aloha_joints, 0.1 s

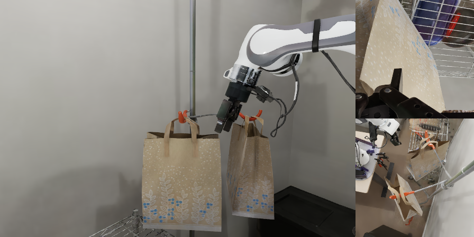R joints 4 -29 -6 -125 11 111 -18, 466 22 421, 27 22 -94, -27 95 14, 87. Camera 59 635 580, 70 -70 -16, -71 -71 0
[0.064, -0.504, -0.101, -2.179, 0.184, 1.938, -0.311, 1.00]

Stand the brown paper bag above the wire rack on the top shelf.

[0.117, -0.420, -0.233, -2.016, 0.217, 1.911, -0.626, 1.00]
